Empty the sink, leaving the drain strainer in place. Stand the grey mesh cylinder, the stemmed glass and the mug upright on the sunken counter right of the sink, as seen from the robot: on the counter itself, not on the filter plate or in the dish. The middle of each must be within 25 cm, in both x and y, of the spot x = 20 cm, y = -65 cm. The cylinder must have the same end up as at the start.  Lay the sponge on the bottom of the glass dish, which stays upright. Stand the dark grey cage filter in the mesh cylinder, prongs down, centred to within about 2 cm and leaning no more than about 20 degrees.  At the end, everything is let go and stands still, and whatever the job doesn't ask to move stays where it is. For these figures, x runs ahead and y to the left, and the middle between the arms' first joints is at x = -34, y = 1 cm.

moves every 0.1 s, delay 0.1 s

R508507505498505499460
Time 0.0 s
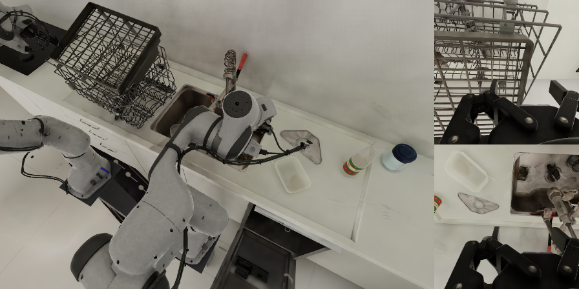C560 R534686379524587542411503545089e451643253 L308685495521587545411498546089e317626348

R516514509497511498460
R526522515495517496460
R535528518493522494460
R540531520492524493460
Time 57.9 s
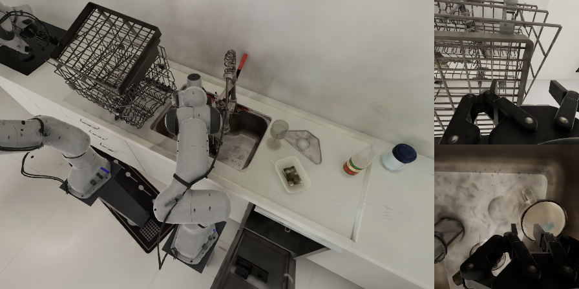C560 R466817489499600501546499589035e477690387 L308685495521587545411498546089e317626348

R502504500
R502501500
R502498500
R502498500
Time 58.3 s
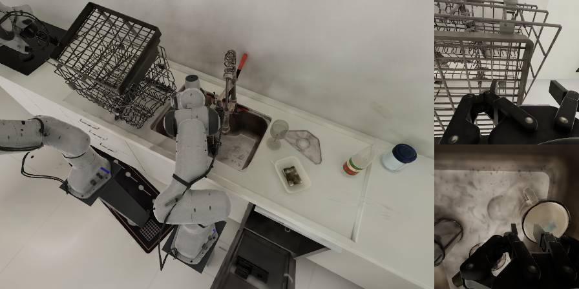C560 R466819490502600501546498589035e475692388 L308685495521587545411498546089e317626348

R501498499
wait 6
R499512499
R498525500
R498533501
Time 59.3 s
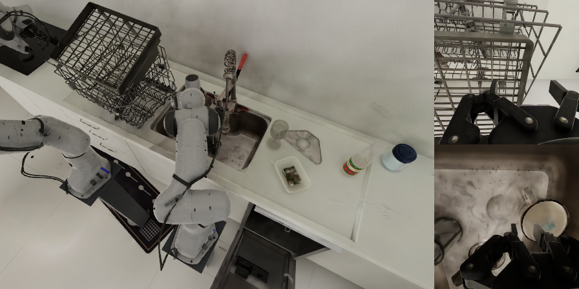C560 R466819490502600501546498589035e475692388 L308685495521587545411498546089e317626348

R498538504
R498534507
R498528509
R497518510
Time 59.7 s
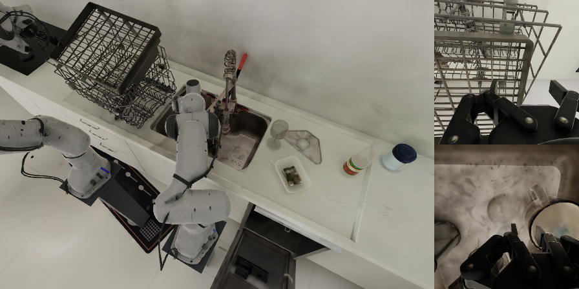C560 R467827488502600499547500588035e475699388 L308685495521587545411498546089e317626348

R497509510
R497504509
R497502508
R497502506501500501465
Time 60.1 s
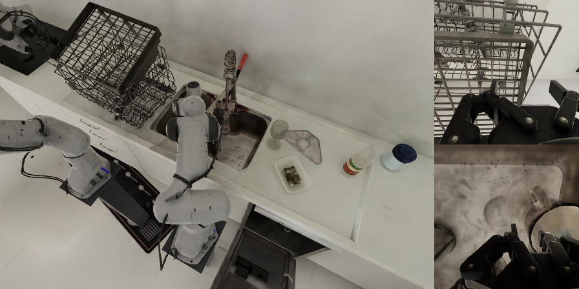C560 R467831489502600500547499588035e475704387 L308685495521587545411498546089e317626348

R497502505501500501465
R497503503500500501467
R497503502500500501477
R497502501500500501486
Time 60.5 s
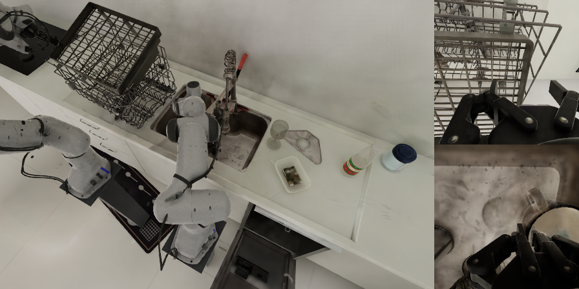C560 R467831490502600501547498588010e475705387 L308685495521587545411498546089e317626348

R498502500500500501494
R500503499500500501494
R500503499500500501494
R498495496
R496486493
R494474488
R491462483
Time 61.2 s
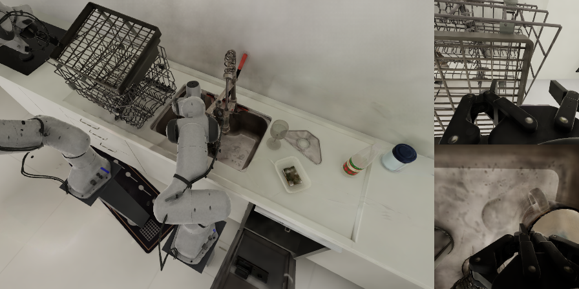C560 R466831490502600501547498588006e475705387 L308685495521587545411498546089e317626348

R492462484
R494464489
R497468493
R499474496
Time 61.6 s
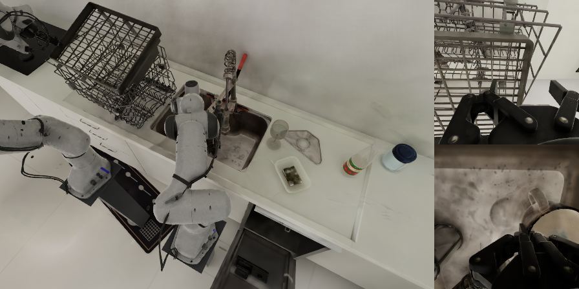C560 R464828487502600499546500589006e474699388 L308685495521587545411498546089e317626348

R500478498
R500479499
R500480498
R501484495
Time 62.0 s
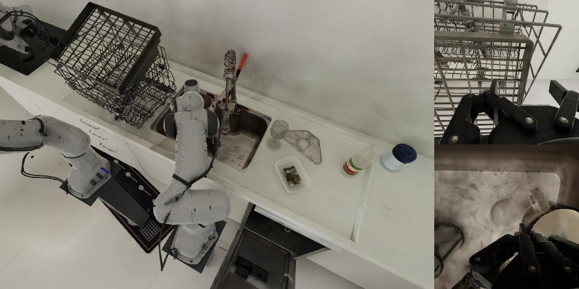C560 R464826487501600501546499589006e474696388 L308685495521587545411498546089e317626348

R502491492
R502499491
R500503493
R500505496
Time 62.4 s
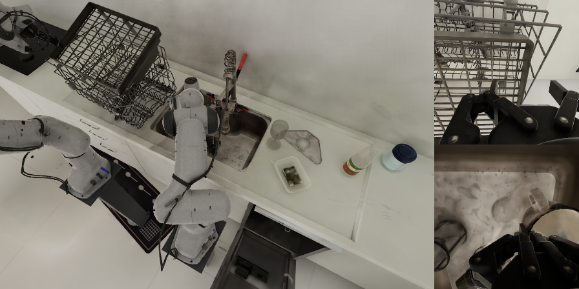C560 R464821487501600501547498588006e474691387 L308685495521587545411498546089e317626348

R500504499
R500503502
R500501503
R500501504
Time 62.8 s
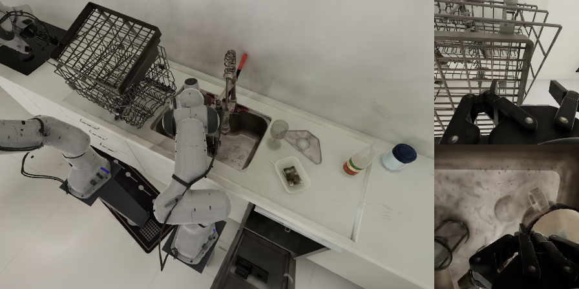C560 R464821485501600500547499588006e474690387 L308685495521587545411498546089e317626348

R500501504
R500501503
R500501503
R500501503
R500501503
R500502502
R499503501
R499503501
R499503500
